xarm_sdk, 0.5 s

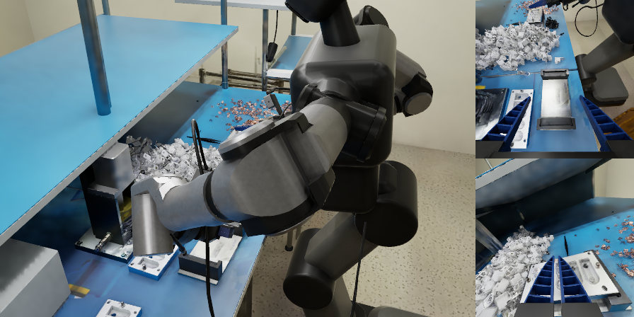R 320 -266 84, 98 0 -20, -7 -95 -31, 8. L 238 240 111, -5 -74 -67, -100 7 0, 102. Camera -49 917 755, 26 -81 -54, -95 -30 0
right.set_servo_cartesian([319.7, -266.0, 84.5, -122.7, -68.1, -59.3])
right.set_gripper_position(66)
left.set_servo_cartesian([237.9, 239.7, 111.3, -179.6, -48.2, -94.5])
left.set_gripper_position(848)

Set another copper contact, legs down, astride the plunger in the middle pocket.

right.set_servo_cartesian([319.4, -266.3, 76.6, -122.7, -68.1, -59.3])
right.set_gripper_position(12)
left.set_servo_cartesian([237.8, 239.5, 111.3, -179.6, -48.2, -94.5])
left.set_gripper_position(849)
